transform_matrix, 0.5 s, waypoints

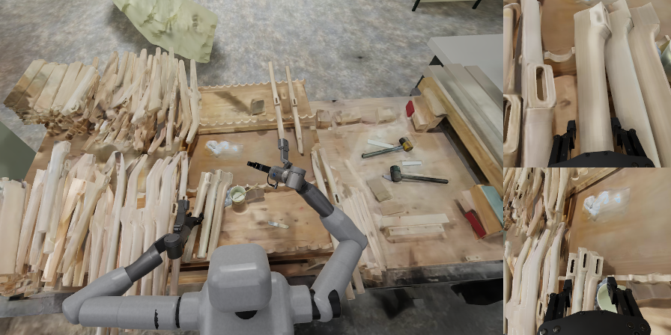R 559 -57 252, 63 54 -55, 9 -76 -65, 47. L 427 224 58, 77 -18 -61, -14 -98 10, 48. Camera -95 -15 1206, 56 -3 -83, -5 -100 0
right matrix: 0.771 0.087 0.631 0.559 -0.359 -0.758 0.544 -0.057 0.525 -0.646 -0.554 0.252; gripper: 0.047
left matrix: 0.616 -0.142 0.775 0.427 -0.005 -0.984 -0.176 0.224 0.788 0.105 -0.607 0.058; gripper: 0.048

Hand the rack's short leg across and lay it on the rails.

right matrix: 0.775 0.079 0.627 0.559 -0.357 -0.764 0.538 -0.059 0.521 -0.641 -0.564 0.247; gripper: 0.048
left matrix: 0.617 -0.142 0.774 0.427 -0.006 -0.984 -0.176 0.224 0.787 0.104 -0.608 0.058; gripper: 0.047
